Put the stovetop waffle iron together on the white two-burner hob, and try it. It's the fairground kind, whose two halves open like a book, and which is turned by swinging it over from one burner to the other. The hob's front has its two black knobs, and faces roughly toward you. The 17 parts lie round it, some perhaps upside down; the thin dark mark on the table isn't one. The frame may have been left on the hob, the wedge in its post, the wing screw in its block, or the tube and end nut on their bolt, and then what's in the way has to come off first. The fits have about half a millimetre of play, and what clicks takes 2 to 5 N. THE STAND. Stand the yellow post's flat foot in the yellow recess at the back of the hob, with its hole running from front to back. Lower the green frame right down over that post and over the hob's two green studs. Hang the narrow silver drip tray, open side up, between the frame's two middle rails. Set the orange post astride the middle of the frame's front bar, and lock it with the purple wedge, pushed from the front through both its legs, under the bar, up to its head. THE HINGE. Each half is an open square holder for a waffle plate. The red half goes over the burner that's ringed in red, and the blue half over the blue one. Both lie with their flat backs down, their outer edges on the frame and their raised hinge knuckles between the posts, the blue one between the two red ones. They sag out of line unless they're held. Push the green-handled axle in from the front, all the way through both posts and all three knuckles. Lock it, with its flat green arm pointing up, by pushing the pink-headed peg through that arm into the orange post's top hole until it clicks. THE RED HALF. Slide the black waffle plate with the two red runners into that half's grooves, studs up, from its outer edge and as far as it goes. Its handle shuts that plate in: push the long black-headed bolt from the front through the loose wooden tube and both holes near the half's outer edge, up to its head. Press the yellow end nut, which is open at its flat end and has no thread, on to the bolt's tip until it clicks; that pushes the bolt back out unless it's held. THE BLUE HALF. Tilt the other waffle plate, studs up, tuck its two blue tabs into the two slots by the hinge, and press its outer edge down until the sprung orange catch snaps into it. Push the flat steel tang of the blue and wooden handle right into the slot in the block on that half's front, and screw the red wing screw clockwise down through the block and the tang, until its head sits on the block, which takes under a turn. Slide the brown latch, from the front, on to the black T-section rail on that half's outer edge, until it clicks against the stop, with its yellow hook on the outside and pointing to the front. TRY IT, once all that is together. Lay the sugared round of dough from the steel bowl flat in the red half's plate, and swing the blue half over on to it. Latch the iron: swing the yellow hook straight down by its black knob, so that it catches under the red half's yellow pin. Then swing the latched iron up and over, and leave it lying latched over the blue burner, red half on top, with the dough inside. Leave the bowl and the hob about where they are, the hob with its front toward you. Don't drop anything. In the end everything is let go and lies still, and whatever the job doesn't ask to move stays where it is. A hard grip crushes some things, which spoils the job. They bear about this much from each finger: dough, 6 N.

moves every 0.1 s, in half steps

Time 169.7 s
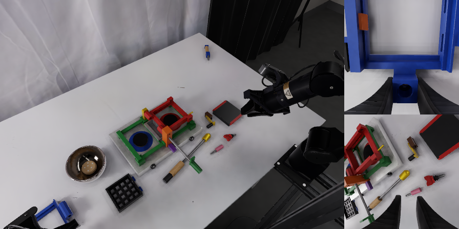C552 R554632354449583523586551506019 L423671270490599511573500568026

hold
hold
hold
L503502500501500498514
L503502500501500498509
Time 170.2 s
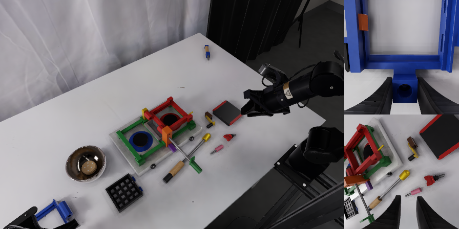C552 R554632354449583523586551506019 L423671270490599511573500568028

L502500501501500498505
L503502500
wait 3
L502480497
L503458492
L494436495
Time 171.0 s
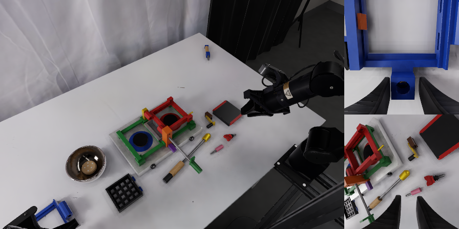C552 R554632354449583523586551506019 L424668270491599512573499568034

L483420500
L454428511
L434442518
L427456520
L428482519499498502500
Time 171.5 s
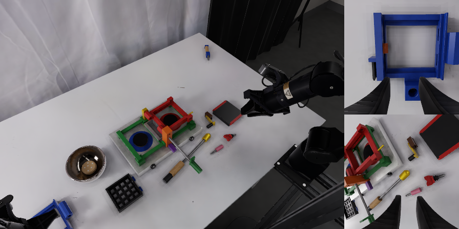C552 R554632354449583523586551506019 L413658274490599513574499567034

L436498515
L446506512
L453506510499500502500
L462502507
L469500504
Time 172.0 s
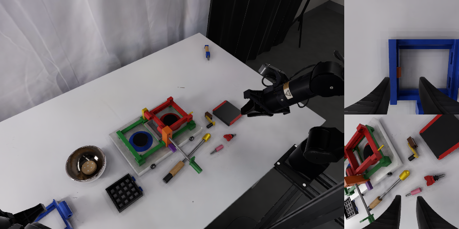C552 R554632354449583523586551506019 L404660277490599512574499568034

L472500504
L475500504
L476500502
L477500500
L477498500
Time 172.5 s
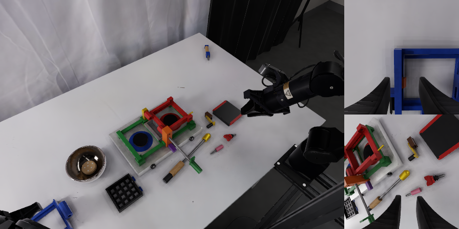C552 R554632354449583523586551506019 L400662278490599512574499568034

L479498502
L484496501
L488494499
L491492498
L492490497
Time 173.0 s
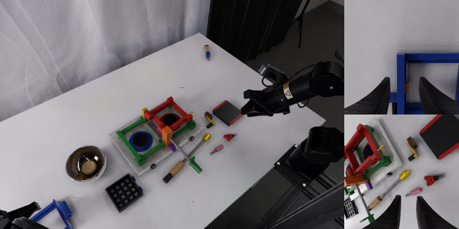C552 R554632354449583523586551506019 L399663279490599512574499568034

L492492497
L492492497
L494492498
L498496499
hold
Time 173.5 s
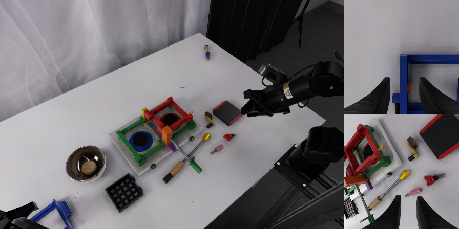C552 R554632354449583523586551506019 L398662278489599512574500567034

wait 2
L500516503
L499528504
L501532506
L501534506
L501532506
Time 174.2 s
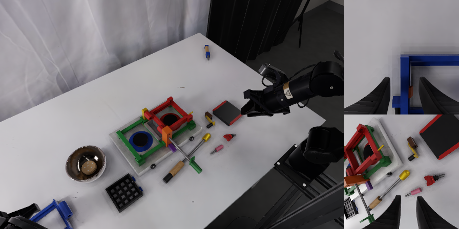C552 R554632354449583523586551506019 L397665278490599511574500568034

L500528507
L502522507
L502520507
L502522507
L503524510
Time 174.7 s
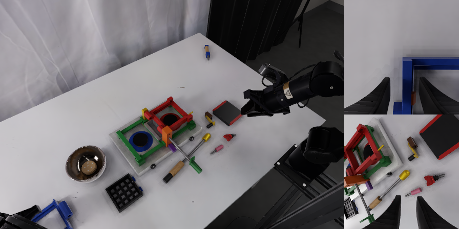C552 R554632354449583523586551506019 L397669278490599511573500568034

L503526510
L503520510
L504514508
L506508509
L507508508
L507508508
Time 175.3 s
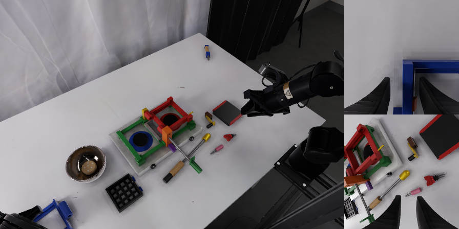C552 R554632354449583523586551506019 L397671278490599511573500568034

L505506506
L502504507
L502502504
hold
hold
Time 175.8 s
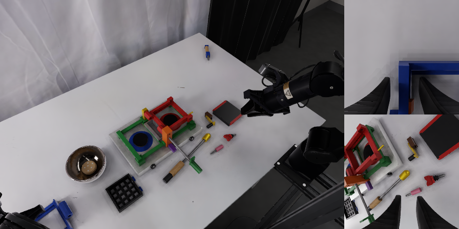C552 R554632354449583523586551506019 L397672279490599512573500568034

hold
hold
L500500500500500500466
L500500500500500500466
L498484499500500500482
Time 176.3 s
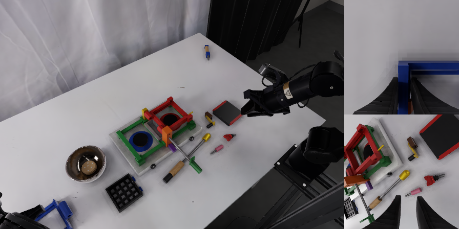C552 R554632354449583523586551506019 L397672279490599512573500568014

L498466496500498500487
L501454496500498500487
L498442499500498500487
L496450499
L494464498
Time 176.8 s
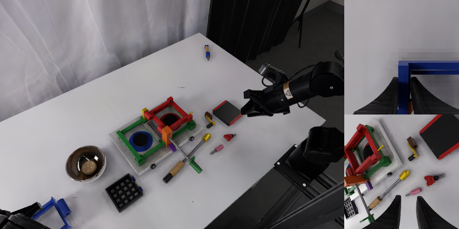C552 R554632354449583523586551506019 L398667279491599512573499568014

L494476498
L494480498
L492480497
L494482498
L497488498
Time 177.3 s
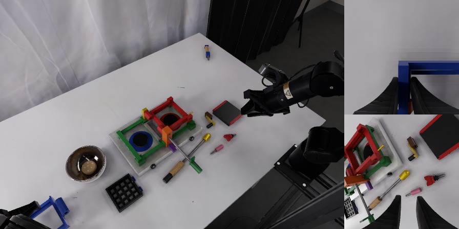C552 R554632354449583523586551506019 L398665279490599512573499568014

L497496498
hold
hold
hold
hold
hold
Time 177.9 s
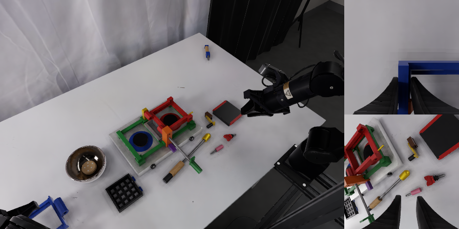C552 R554632354449583523586551506019 L397664279490599512573500568014

R480494490498490493517 L504482521500502500490
R460488480496480485517 L507462540500504500490
R449486472496474479509 L514446558
R450494467496474475500 L523440570500504503490
R454500468498476473500 L528442573
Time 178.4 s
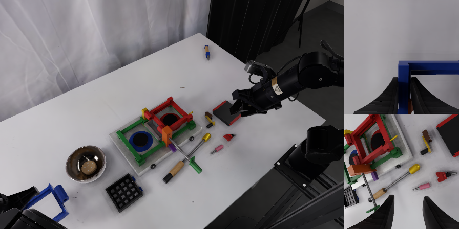C552 R545628350453587516588545518035 L398656288489599512574500568014

R472504477497484480500 L520460550
R471508476497484480500 L524466551499504502490
R466510469500480477500 L531468558
R456508462501476476500 L536462569500502503490
R470508473500484480500 L529470554
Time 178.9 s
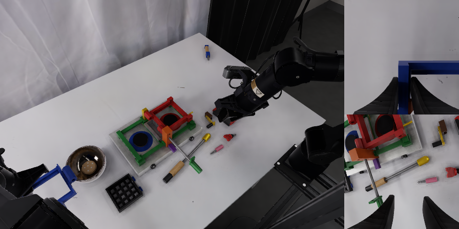C552 R536628344462592510589533531035 L404649299488599511575502566014

R471514468500484480500 L534476555
R467520460502482477500 L540480560500502503490
R458522453504478475500 L546478572
R472520467503484480500 L537484558
R475526464504484481500 L540490557502502504490
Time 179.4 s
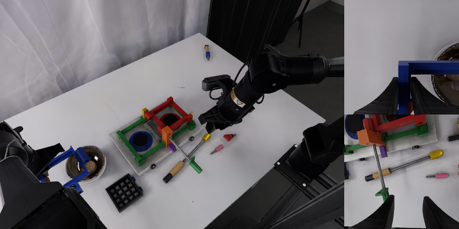C552 R528630337472596507588523542035 L411645311487598511575502566014

R472534454506482479500 L544496558502502504490
R464540445506478475500 L550498567504502505490
R476532459504484481500 L540498557505502504490
R482536461506486482500 L542500557505502504490
R484544458507486480500 L547502560506502505490
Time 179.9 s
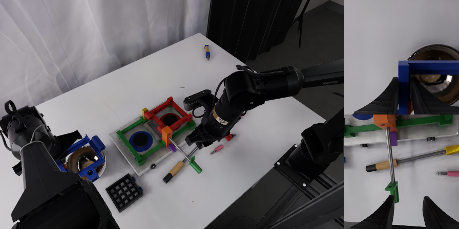C552 R521636328481598507583512554035 L420644320486598512575503566014

R480554450508484479500 L552502567506502505490
R489544462508488483500 L542504557506502505490
R496538472505490486500 L544504555508502503490
R498534476506492489500 L551506558508502503490
R495538476506492489500 L559506564508502503490
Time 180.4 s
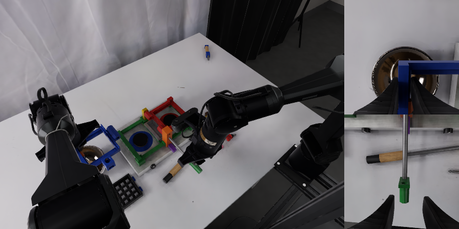C552 R517644321488599509578504562035 L430644330484598514576503565014

R500530483504494491500 L546506555506504505490
R503520490502498494500 L550506553508504503490
R502510497 L558506553508504503490
R501506498 L567504558510502503490
R503506500 L553504550508502503490
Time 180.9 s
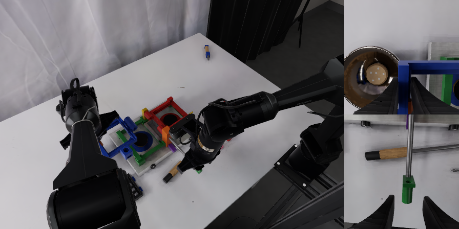C552 R517646320491599509577501563035 L442645339483597517577502564014

R504506498 L554504545509504502490
R503506500 L552504544509504502490
R503504500 L553504542509504502490
R503504500 L545504536507502500490
L539508532506502502490
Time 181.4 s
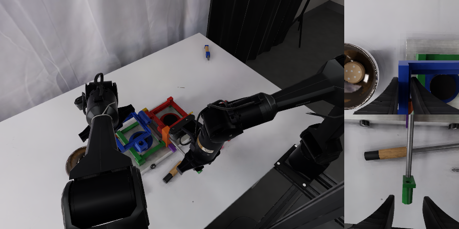C552 R517647320491599510578501563035 L452645345483597520577501564014

L531512528506502502490
L528512526506504502490
L525512524506504502490
L518516519
L514520515
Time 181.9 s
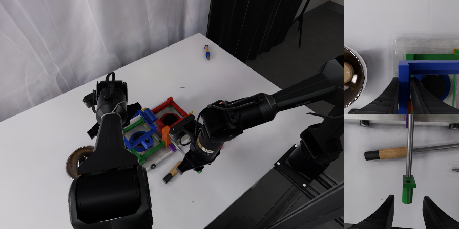C552 R517647319491599510578501563035 L456646347482596522577500564014

L512526511
L511530508
L511528508
L510522507
L508516506
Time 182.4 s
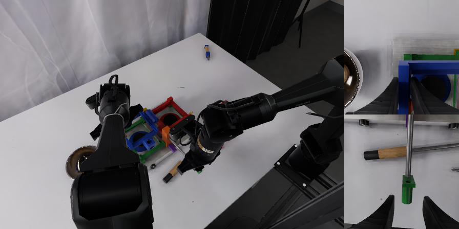C552 R517647320491599510578500563035 L457648348482596522577500564014

L508514506
L508514506
L508512506
L506510505
L503508502
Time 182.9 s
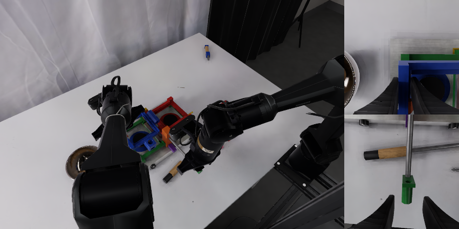C552 R517647320491599510578500563035 L458650349482596523578500563014

hold
hold
hold
hold
R498512503
R496526505502500501500
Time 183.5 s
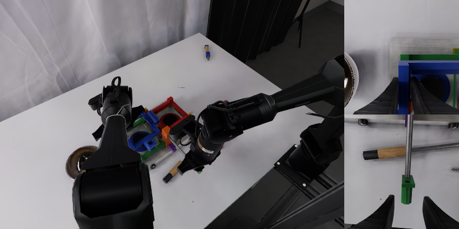C552 R518648320492599510577500563035 L458650349482596523578500563014

R495534506
R492534507
R492522504
R490518503
R492516501
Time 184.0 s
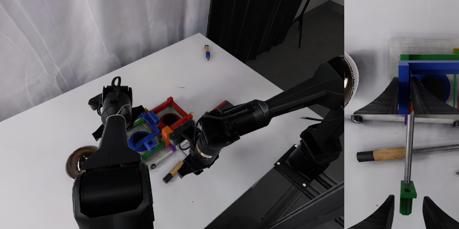C552 R518654320492599511577499564035 L458650349482596523578500563014

R493516502
R495516504
R495516504
R492516504
R492512504
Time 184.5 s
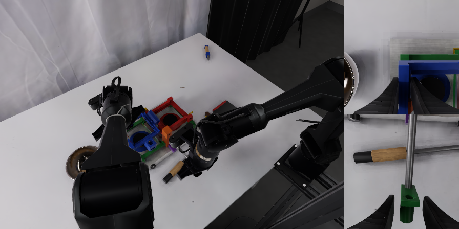C552 R517657320492599511577499564035 L458650349482596523578500563014

R494506505
R495502504
R495500504
R495500504
R495500504
R496500505
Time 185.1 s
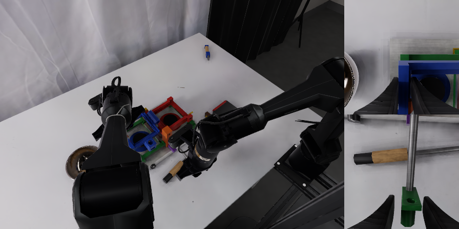C552 R517658320491599510577500564035 L458650349482596523578500563014

hold
hold
hold
hold
hold
R500500500500502500470
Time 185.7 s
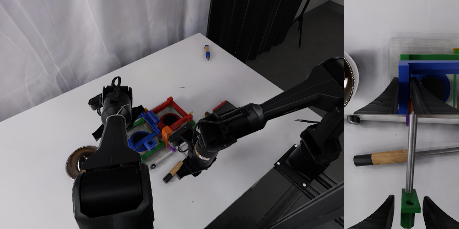C552 R517658321491599510577500563028 L458650349482596523578500563014

R500500500500502500470
R500500500500500500484
R500498500500500500490
R500500500500500500490
R500500500500500500490
R500496497498502499490
R500492497498502496490
R500492497
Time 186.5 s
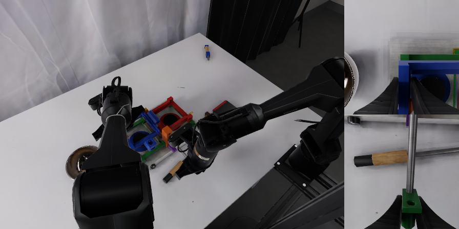C552 R516658321491599510578500563016 L458650349482596523578500563014

R498492496
R501492496
R500494497
R500494497
R500496497
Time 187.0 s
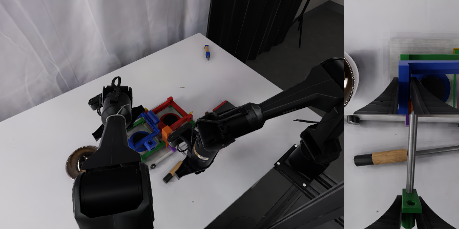C552 R516657320493599510578500562016 L458650349482596523578500563014

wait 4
L500502497500498497490
L499508494
L498506496
L500504497
hold
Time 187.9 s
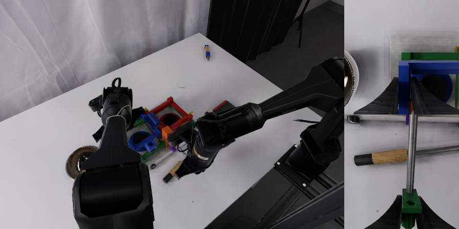C552 R516657320493599510578500562016 L458651348482596522578500563014

hold
L504500501
L508502499
L509506494
L509506492
L508500496
L508498496
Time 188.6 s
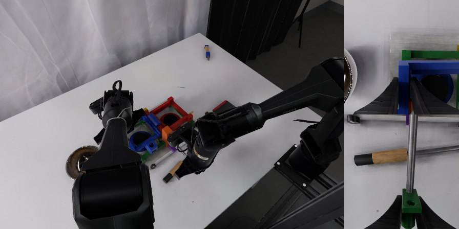C552 R516657320493599510578500562016 L458652347482596522577499564014

L507498498
L505498496
L505498496
L505496496
L504498498
L501496498
L501496498
hold
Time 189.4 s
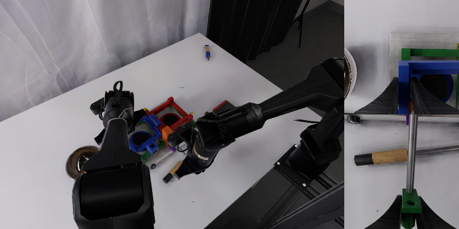C552 R516657320493599510578500562016 L459652347482596522577499564014

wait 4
L500504500501502498490
L502510501
L500514500498502496490
L498518499495500494490
L498520499490500493490
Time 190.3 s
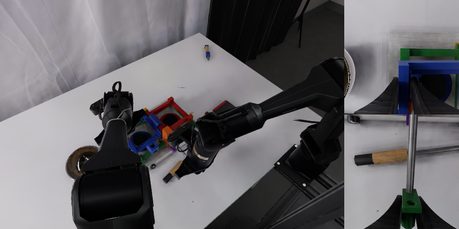C552 R516657320493599510578500562016 L459653347484596523577498564014

L497522500487500490490
L494524501484500488490
L496522499482500487490
L496524499486500489490
L494522501488500493490
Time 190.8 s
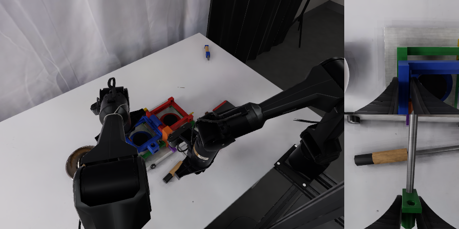C552 R516657320493599510578500562016 L460656348491598516578497563014

L496518499491500496490
L496512499495498496490
L494508498
L494508498
L494508498
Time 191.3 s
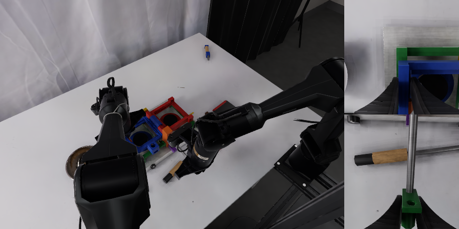C552 R516657320493599510578500562016 L460657348491599515578498562014

L494508498
L496506499
L497504500
hold
hold
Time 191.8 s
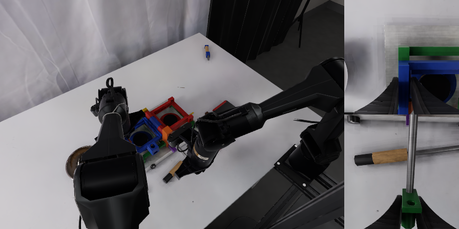C552 R516657320493599510578500562016 L459658347492599513578498563014

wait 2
R496500505
R494500508
R492500511
R489500514
R485500516
R484502518
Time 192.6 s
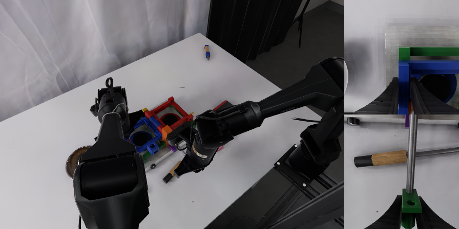C552 R516657321493599509578499563016 L459658347492599513578498563014

R486502519
R486502519
R489502514
R492504511
R493504510
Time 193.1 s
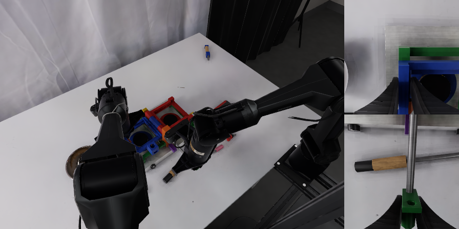C552 R515657323493599509578499563016 L459658347492599513577498563014

R493504510
R493504510
R493504510
R495502506
R496502505
R498502503
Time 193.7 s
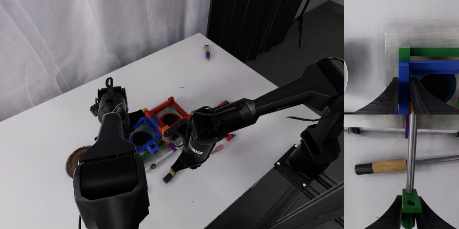C552 R514657324493599509578500562016 L459658347492599513577498564014

hold
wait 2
R493502510
R487502518
R482502524
R481502526
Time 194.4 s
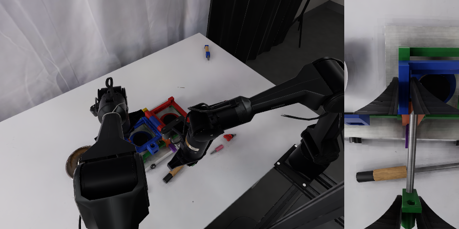C552 R511657327492599510578500562016 L459658348493599513577497564014

R483502522
R487502520
R488502519
R490504517
R491504516
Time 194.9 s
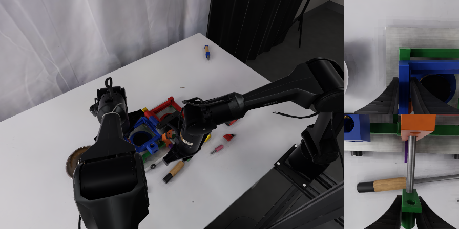C552 R508657330493599510578500563016 L459658348492599513577497564014

R489504514
R492504511
R493504512
R492504514
R493504512
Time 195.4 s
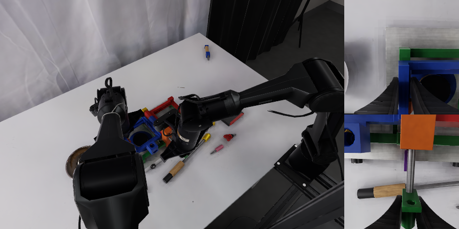C552 R507657333493599510578499563016 L459658348492599513577497564014

R495504506
R499504502
R500504500
R502504501
R502504501
R500504500
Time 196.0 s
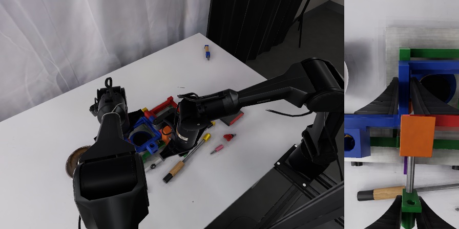C552 R506657333493599510578499563016 L459658348492599513577497564014

R501504498
R501504498
R502504497
R502504497
R501504498
R501504498
R501504498
R501504498 L500500500500500500514
R503502500 L500500500500500500509
L500500500500500500506
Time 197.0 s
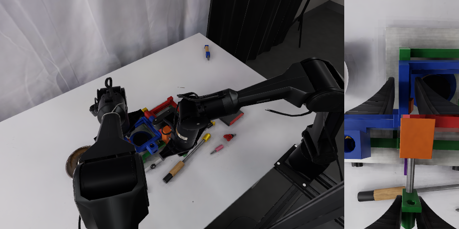C552 R506657334493599510578500563016 L459658348492599513577497564023

hold
hold
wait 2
L501484498
L505470496
R496502502504500505490 L506456495
